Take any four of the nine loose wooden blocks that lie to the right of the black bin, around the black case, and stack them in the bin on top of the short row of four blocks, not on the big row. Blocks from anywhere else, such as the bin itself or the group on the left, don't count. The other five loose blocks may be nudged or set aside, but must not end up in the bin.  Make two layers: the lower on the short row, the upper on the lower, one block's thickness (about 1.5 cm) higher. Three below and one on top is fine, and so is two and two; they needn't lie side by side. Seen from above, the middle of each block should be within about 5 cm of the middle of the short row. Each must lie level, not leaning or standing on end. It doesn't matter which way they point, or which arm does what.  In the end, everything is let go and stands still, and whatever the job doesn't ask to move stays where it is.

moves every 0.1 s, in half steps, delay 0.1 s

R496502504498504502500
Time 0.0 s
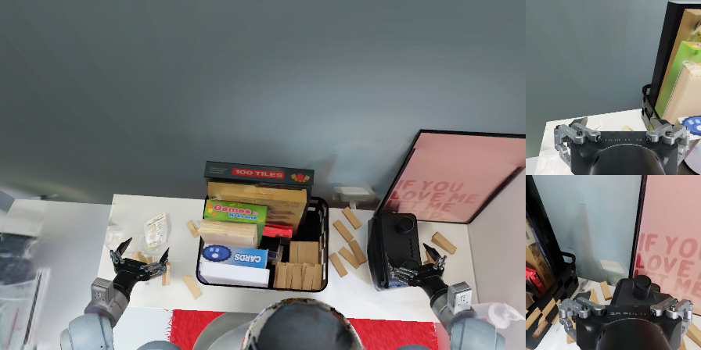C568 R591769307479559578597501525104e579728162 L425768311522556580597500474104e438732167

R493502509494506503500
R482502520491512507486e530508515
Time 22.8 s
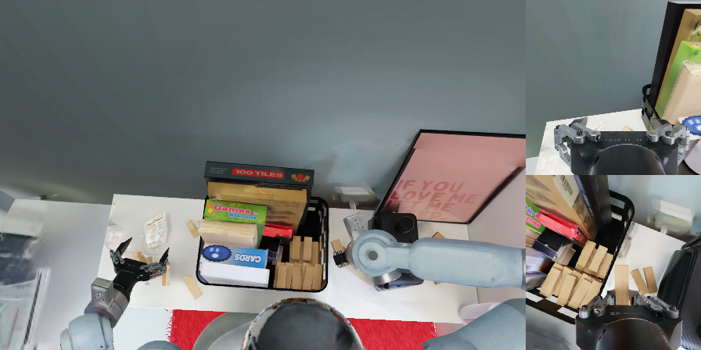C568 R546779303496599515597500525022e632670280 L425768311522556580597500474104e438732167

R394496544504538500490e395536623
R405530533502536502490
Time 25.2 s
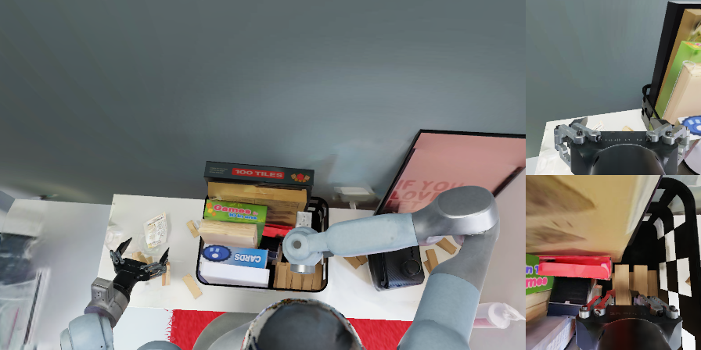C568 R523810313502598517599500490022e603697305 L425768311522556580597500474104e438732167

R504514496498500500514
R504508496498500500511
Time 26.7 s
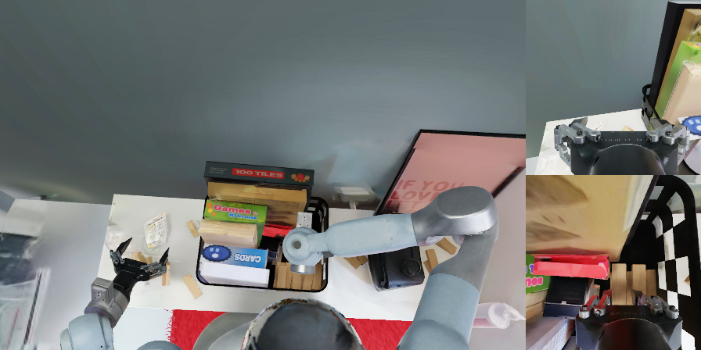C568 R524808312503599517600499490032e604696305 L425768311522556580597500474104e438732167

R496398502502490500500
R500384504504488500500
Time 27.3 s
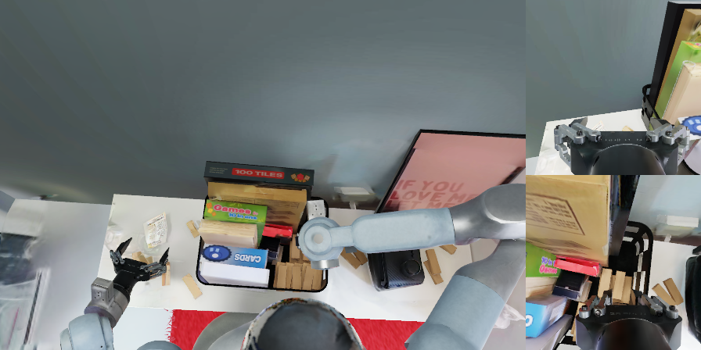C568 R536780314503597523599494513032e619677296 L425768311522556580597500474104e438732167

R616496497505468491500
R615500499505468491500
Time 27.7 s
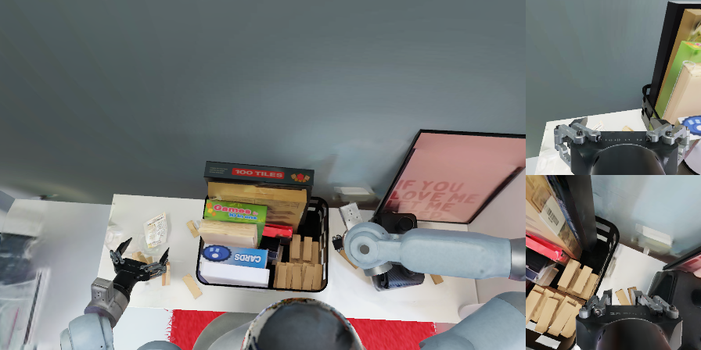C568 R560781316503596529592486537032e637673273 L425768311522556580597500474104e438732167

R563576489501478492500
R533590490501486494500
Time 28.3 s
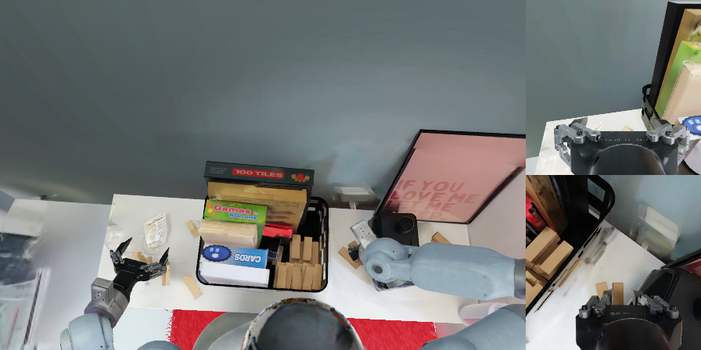C568 R568802315503595531585481550032e638679270 L425768311522556580597500474104e438732167

R500512500e492494515
R500504500e495490511
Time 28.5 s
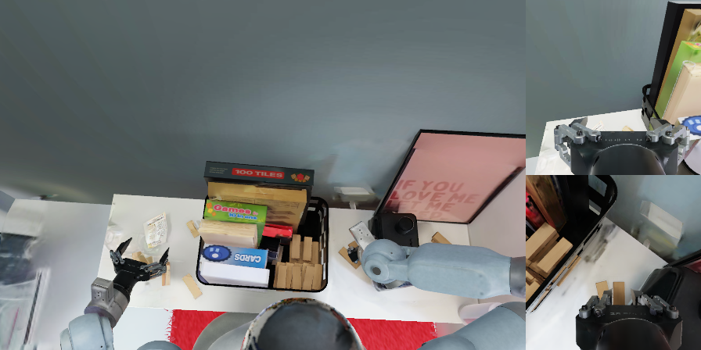C568 R568803314503595532584481550032e638679272 L425768311522556580597500474104e438732167

hold
hold
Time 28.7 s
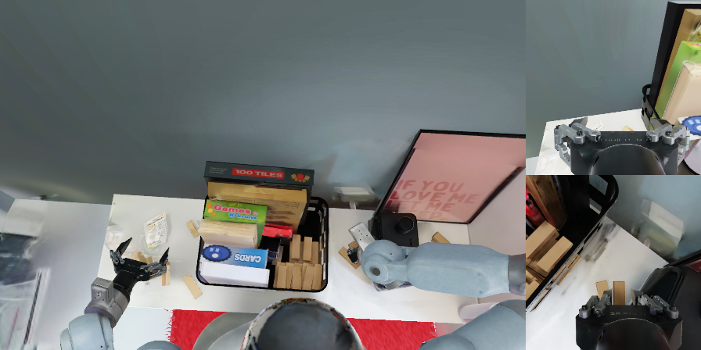C568 R569803315503595532584480550032e637679272 L425768311522556580597500474104e438732167

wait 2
R498508504
R499516506
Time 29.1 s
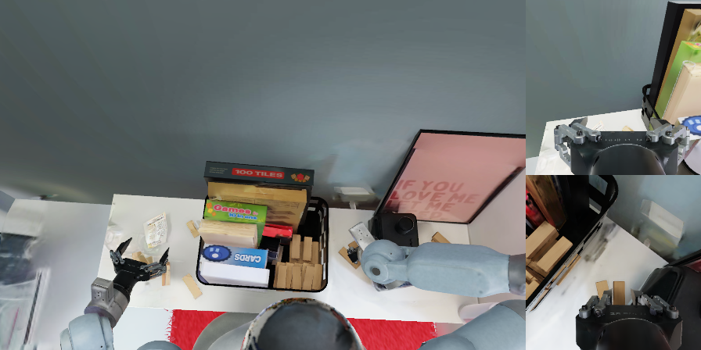C568 R568804315503595532584480550032e637679273 L425768311522556580597500474104e438732167

R499534512
R498548518
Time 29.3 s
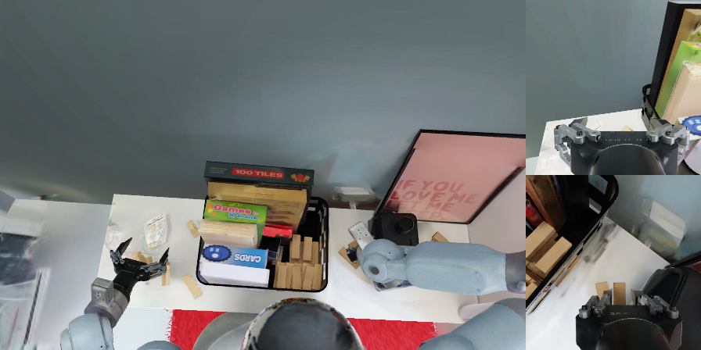C568 R568807316503595532584481550032e636680275 L425768311522556580597500474104e438732167

R502546518
R504538514
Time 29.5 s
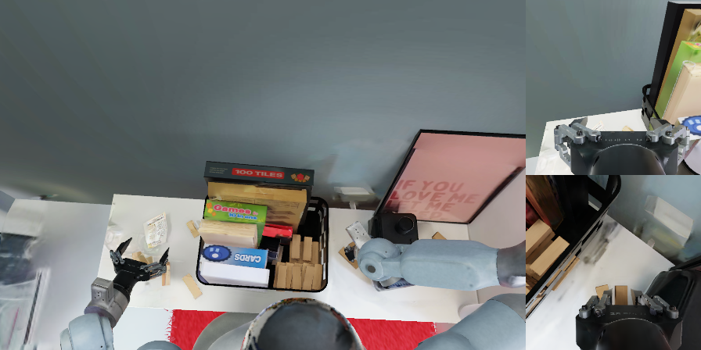C568 R568811317503595531584481550032e634682277 L425768311522556580597500474104e438732167

R503532510
R505530506
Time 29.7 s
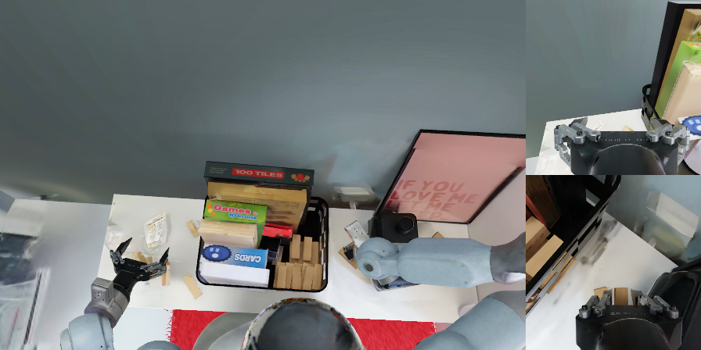C568 R568815318503595531584481550032e633684280 L425768311522556580597500474104e438732167

R504522504
R504518504
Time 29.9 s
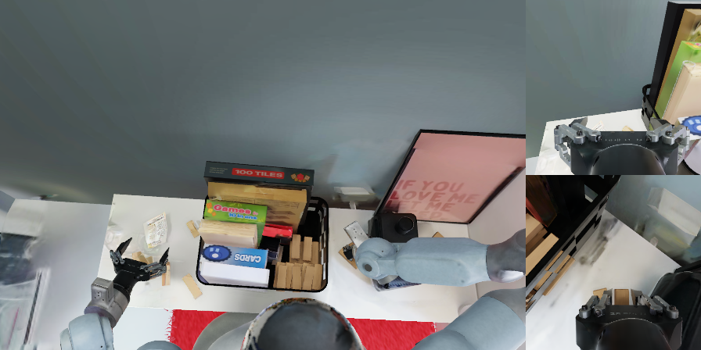C568 R569817319503595532584481550032e632685280 L425768311522556580597500474104e438732167

R502510502500500500480
R502506500500500500480
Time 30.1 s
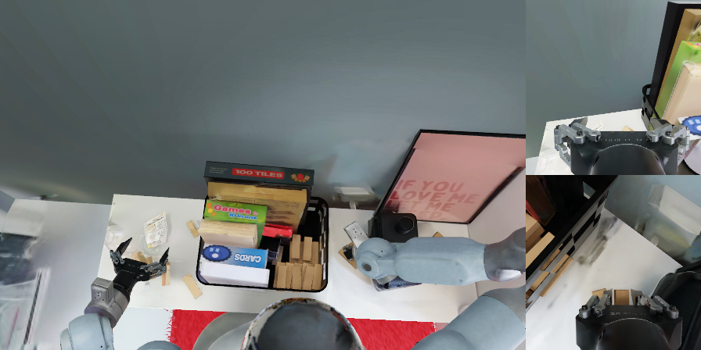C568 R569818319503595532584481550027e632686281 L425768311522556580597500474104e438732167

R500502498500500500486
R500502498500500500490
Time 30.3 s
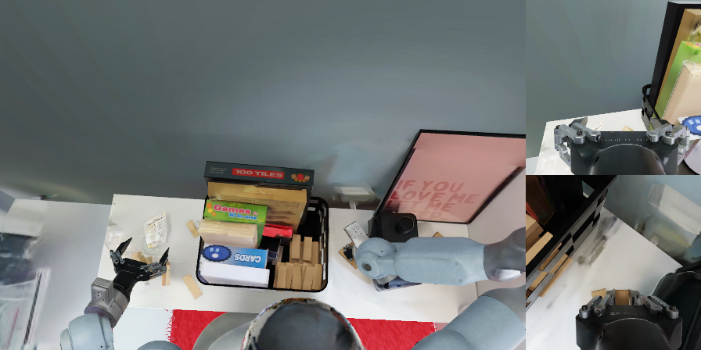C568 R569819319503595532584481550023e632686281 L425768311522556580597500474104e438732167

R500502498500500500490
R502502498500500500490
R502490498
R500480498
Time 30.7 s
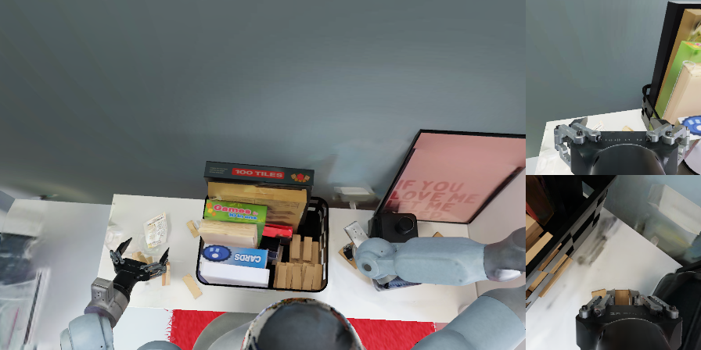C568 R569818319503595532584481550023e632686280 L425768311522556580597500474104e438732167

R500450500500502500490
R498428502500504502490
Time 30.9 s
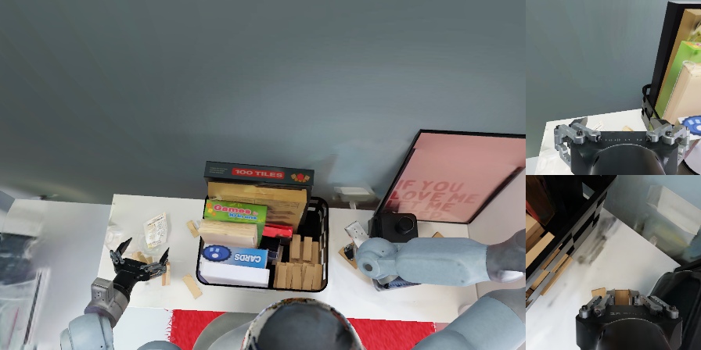C568 R570815318504595531585481549023e633683279 L425768311522556580597500474104e438732167

R493400507502506504490
R493386507504506502490
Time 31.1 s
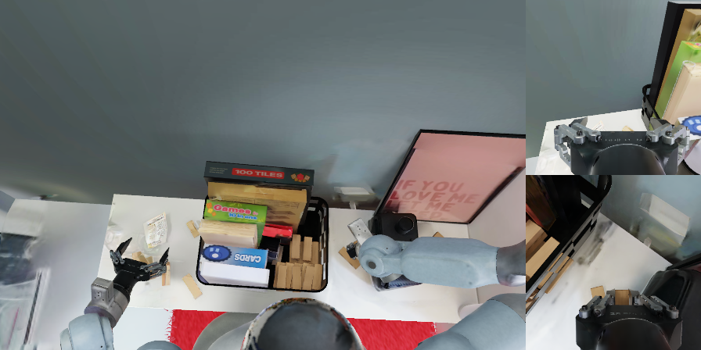C568 R570806318504595530586481547023e636679275 L425768311522556580597500474104e438732167

R489378507504506504490
R485378506504508504490
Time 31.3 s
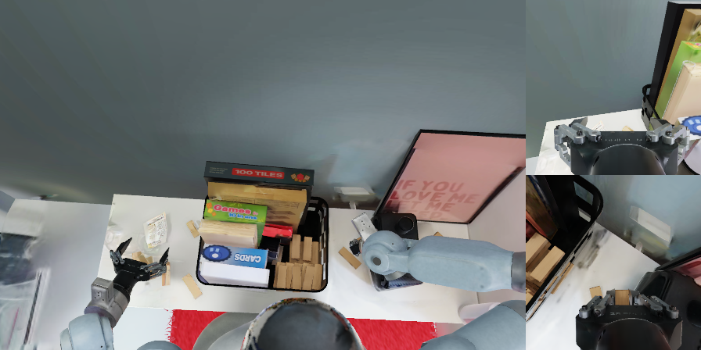C568 R570794318505595531588481545023e639675270 L425768311522556580597500474104e438732167

R457392511506516503490
R429406512507524505490
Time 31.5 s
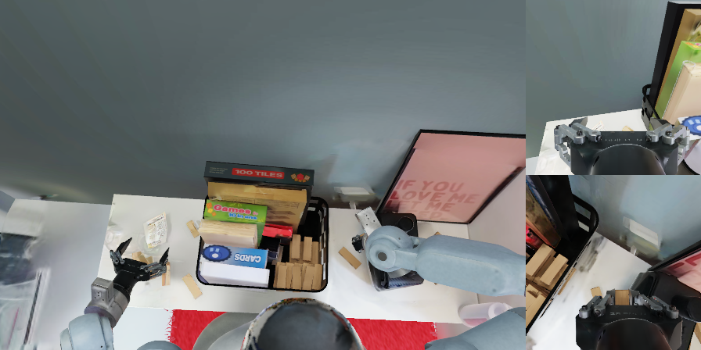C568 R567783319506595531591481538023e638672270 L425768311522556580597500474104e438732167

R405442511507528507490
R393472514509530507490
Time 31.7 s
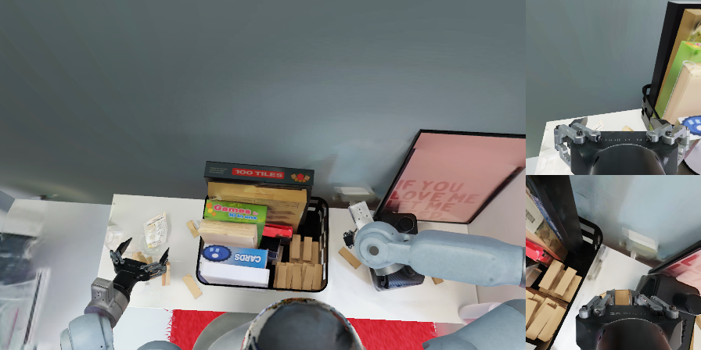C568 R558776320508594533595483526023e633671279 L425768311522556580597500474104e438732167

R392500508505532507490
R396510510505534507490
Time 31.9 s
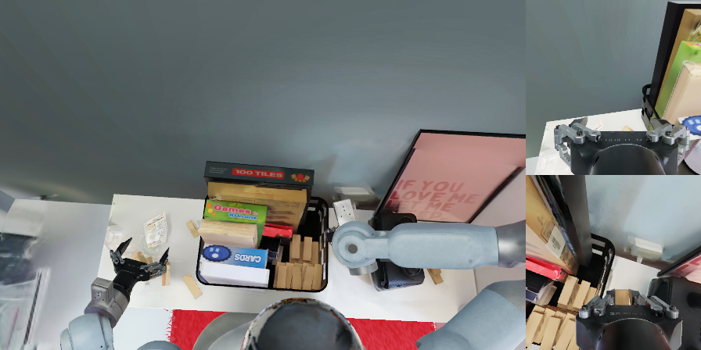C568 R546776320509594534598485514023e623672291 L425768311522556580597500474104e438732167

R419536509505530506490
R436556507505526506490e405528569
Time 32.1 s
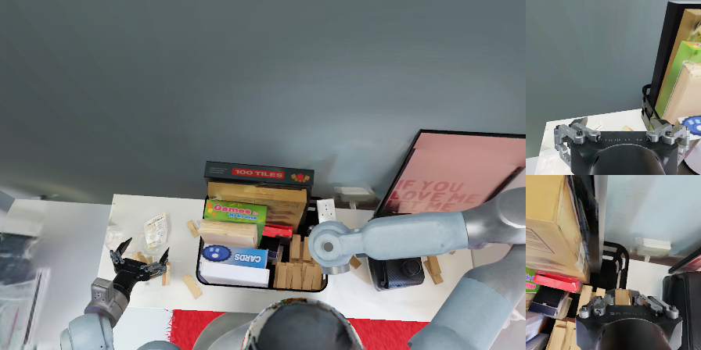C568 R539778321511593534599487505023e615675299 L425768311522556580597500474104e438732167

R468560504502522502490e429514546
R489554505502514500490
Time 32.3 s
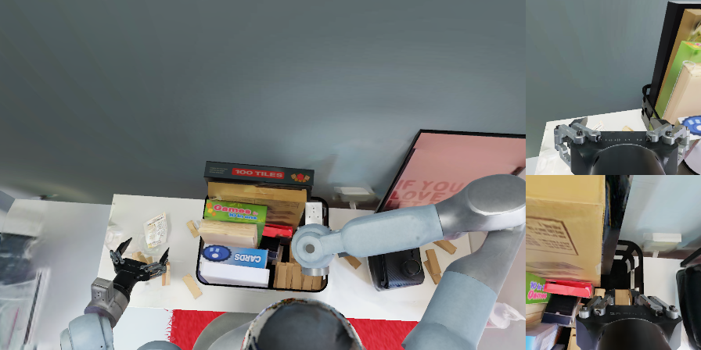C568 R532785322512593535599489494023e606679306 L425768311522556580597500474104e438732167

R498540502500508500490
R502526498e479492512
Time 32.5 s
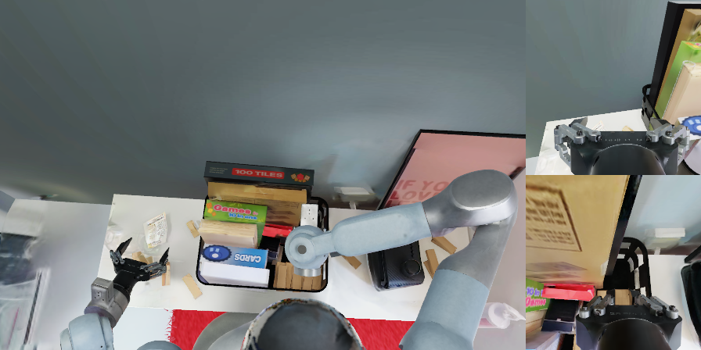C568 R532790321513593534599489491023e602680308 L425768311522556580597500474104e438732167

R500510502e483482510
R505500506
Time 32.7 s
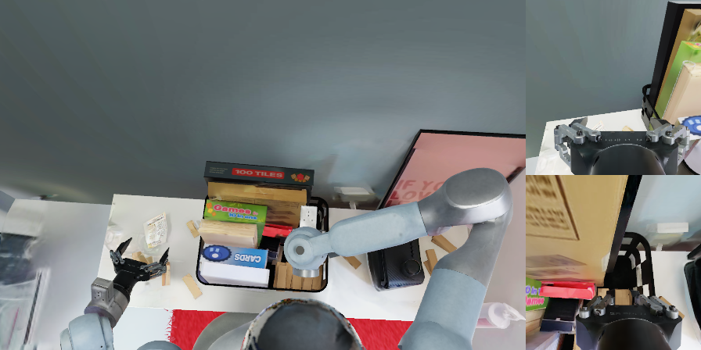C568 R532791321513593534599489491023e601679309 L425768311522556580597500474104e438732167

R502500504
hold
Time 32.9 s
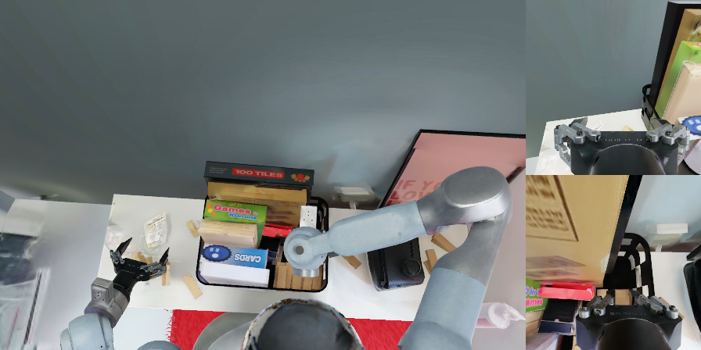C568 R532791321513593534599489491023e601679309 L425768311522556580597500474104e438732167

hold
R502508500
R502516500
R504538500
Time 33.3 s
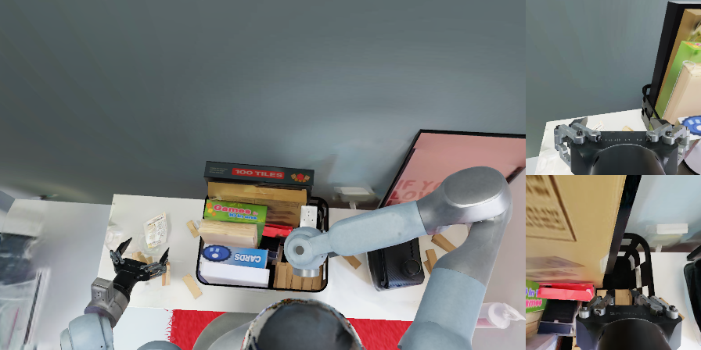C568 R532792322513593534599489491023e600679309 L425768311522556580597500474104e438732167

R506554501e481514508
R510556499e479514510
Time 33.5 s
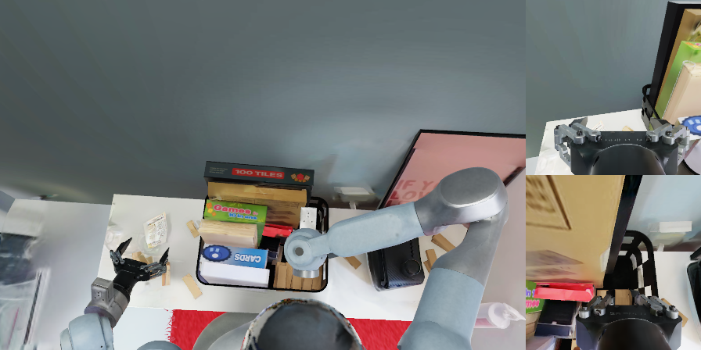C568 R532798322513593534599490491023e599681310 L425768311522556580597500474104e438732167

R510548501
R506540499
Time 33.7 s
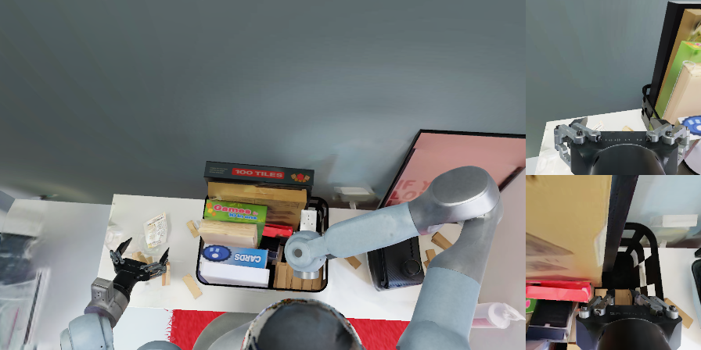C568 R533802322513593534599489491023e597682310 L425768311522556580597500474104e438732167

R504532500
R502522500
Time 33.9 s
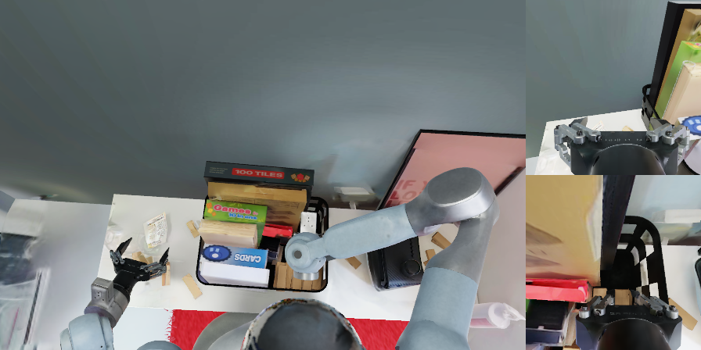C568 R533806322513593534599489491023e597685310 L425768311522556580597500474104e438732167

R502518500
R500512500500502500514e489498505
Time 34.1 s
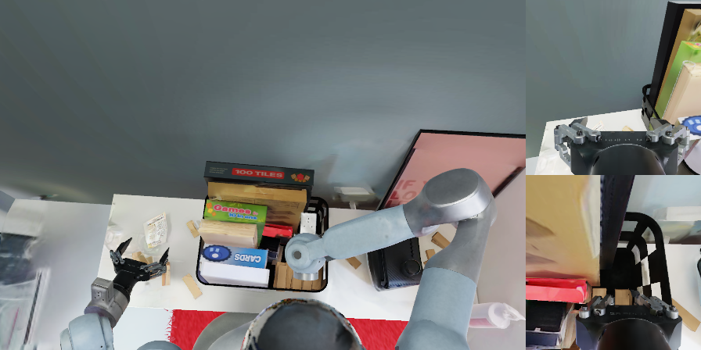C568 R534808322513593534599489491023e596686311 L425768311522556580597500474104e438732167

R500506500500502500510e487492506
R500500502502500500507
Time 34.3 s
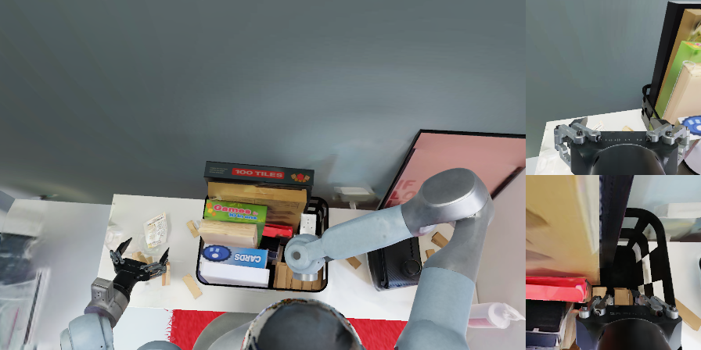C568 R533809322514593534599489490032e595686311 L425768311522556580597500474104e438732167

hold
hold
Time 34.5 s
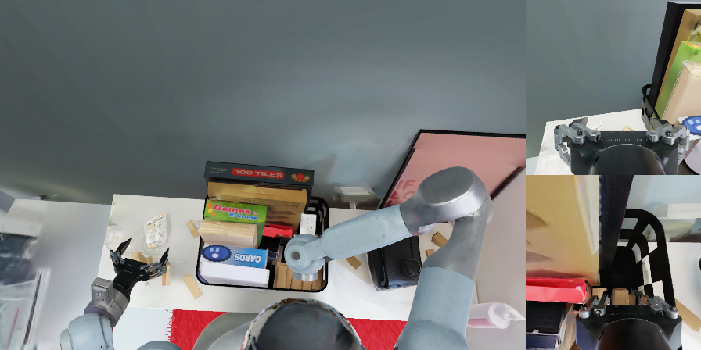C568 R534809322514593534599489489033e595685311 L425768311522556580597500474104e438732167

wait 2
R500488500
R500478500
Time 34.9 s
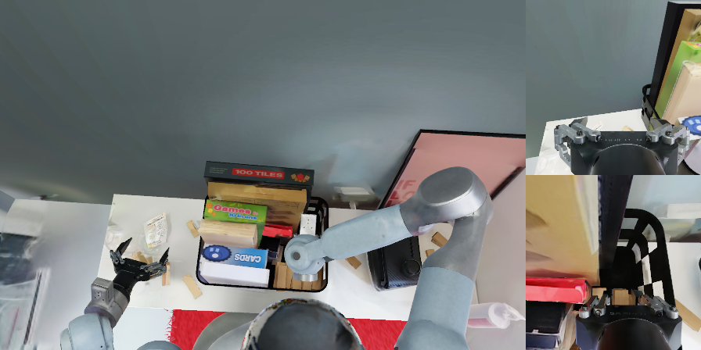C568 R534808322514593534599489490033e595685311 L425768311522556580597500474104e438732167

R500450500498498502500
R498428500
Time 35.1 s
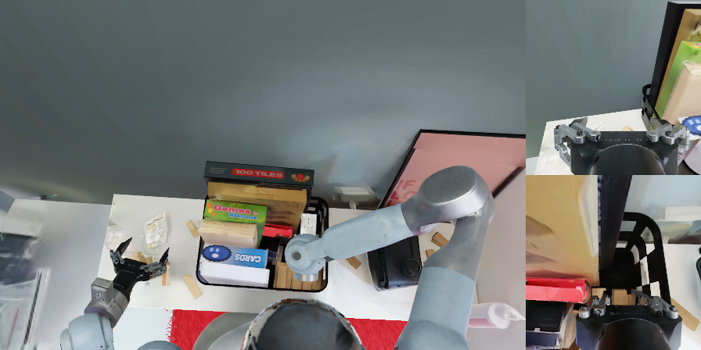C568 R534804321513593533599489491033e596681311 L425768311522556580597500474104e438732167

R498402504
R500388500498498502500
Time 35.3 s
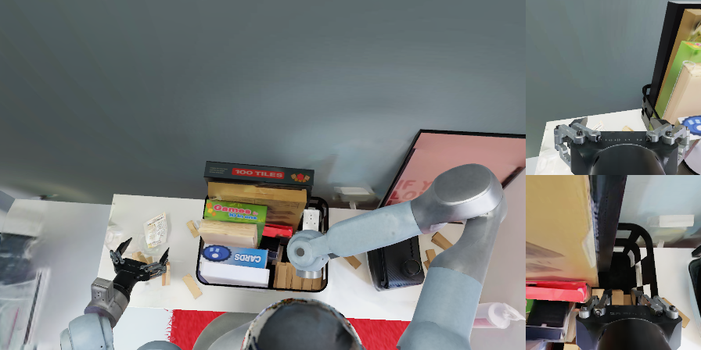C568 R535795321513593533599489490033e600675309 L425768311522556580597500474104e438732167

R525396489497494506515
R550410478497490508515e613450417
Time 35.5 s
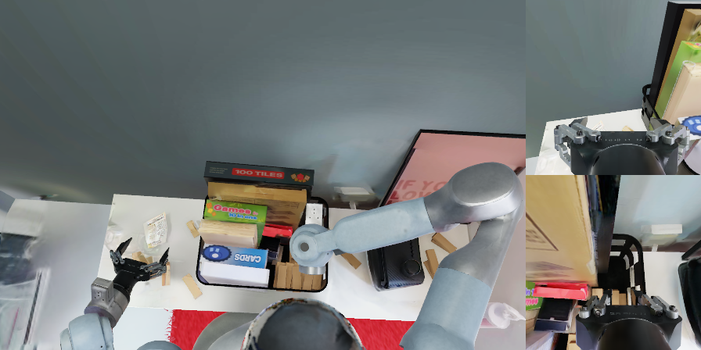C568 R536786321512594532599490492035e604670306 L425768311522556580597500474104e438732167

R572452462493490509526e625476397
R574482459493490511519
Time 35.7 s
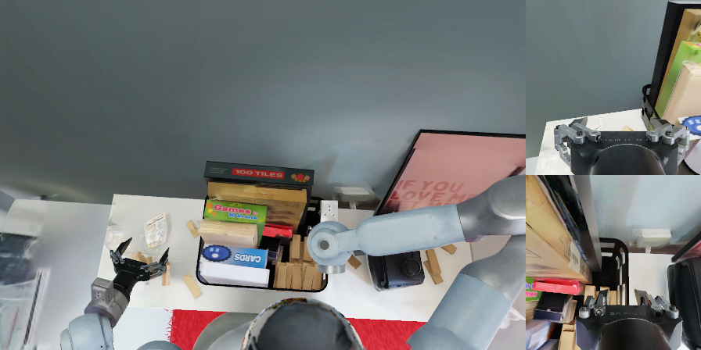C568 R544778318506595531600494497052e619666294 L425768311522556580597500474104e438732167

R570502462493492507521
R555506470493494507513
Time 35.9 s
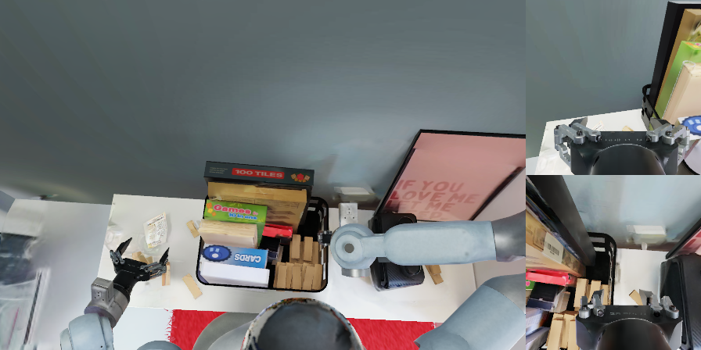C568 R551778314503596528600497501066e629665284 L425768311522556580597500474104e438732167

R534508482494496505509
R519508492496498504500
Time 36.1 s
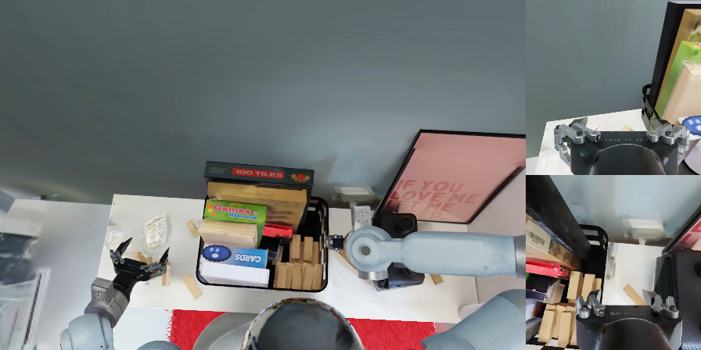C568 R555779312501596526600499502073e634665277 L425768311522556580597500474104e438732167

R506506497
R504502500
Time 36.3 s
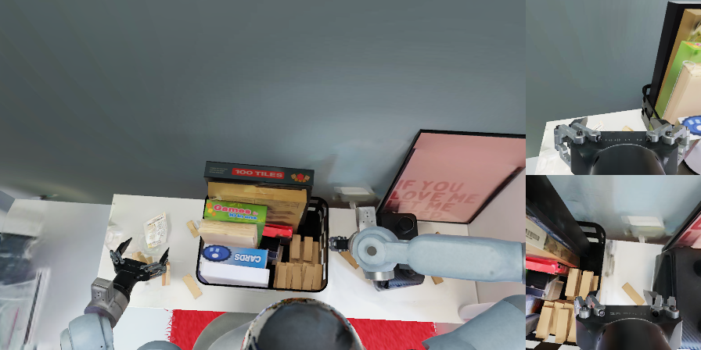C568 R556779311499597526600500504074e635665275 L425768311522556580597500474104e438732167

hold
hold
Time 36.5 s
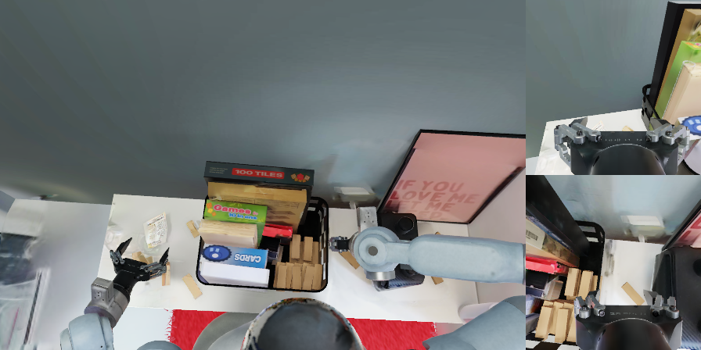C568 R556779311499597525600500504074e635665274 L425768311522556580597500474104e438732167

hold
hold
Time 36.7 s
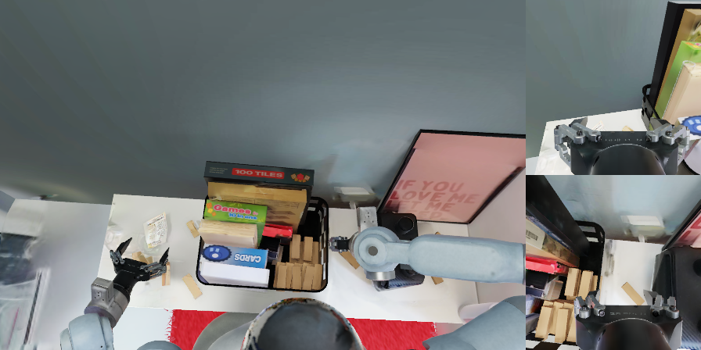C568 R556779311499597525600500504074e635665274 L425768311522556580597500474104e438732167

hold
hold
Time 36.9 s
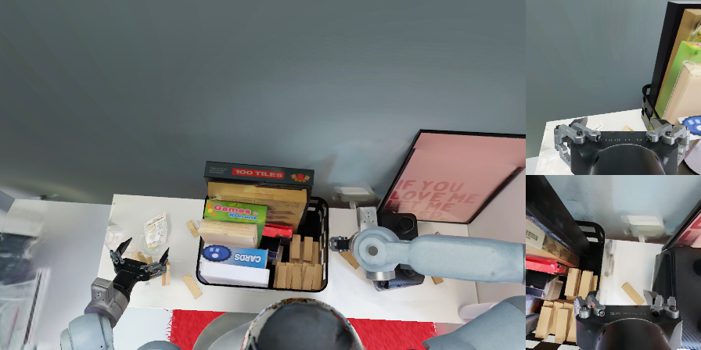C568 R556779311499597525600500504074e635665274 L425768311522556580597500474104e438732167

hold
hold
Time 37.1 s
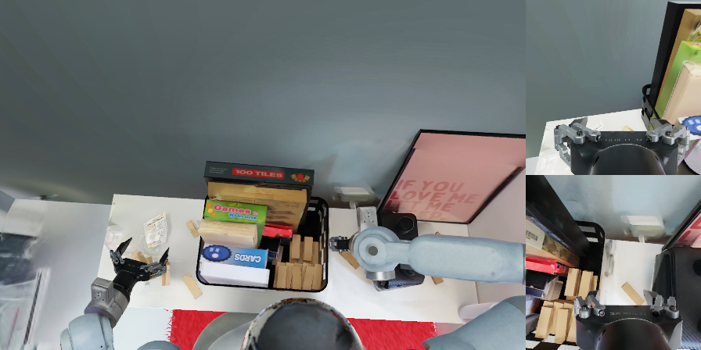C568 R556779311499597526600500503074e635665274 L425768311522556580597500474104e438732167

hold
hold
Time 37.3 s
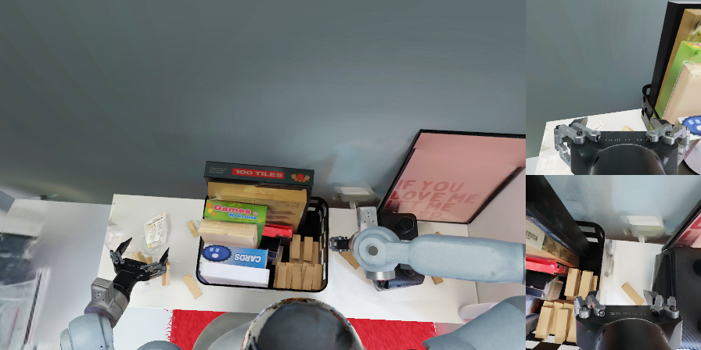C568 R556779311499597526600500503074e635665274 L425768311522556580597500474104e438732167

hold
hold
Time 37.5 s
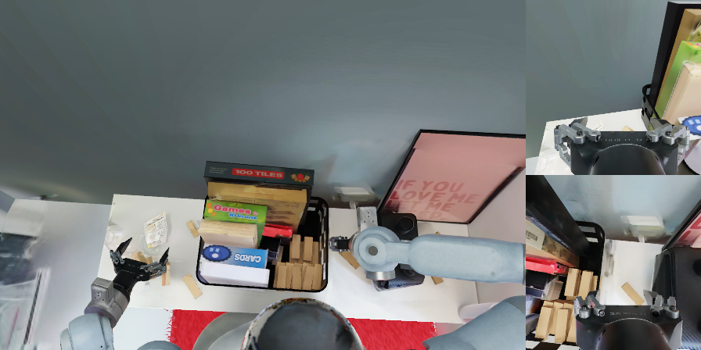C568 R556779311499597526600500503074e635665274 L425768311522556580597500474104e438732167

done
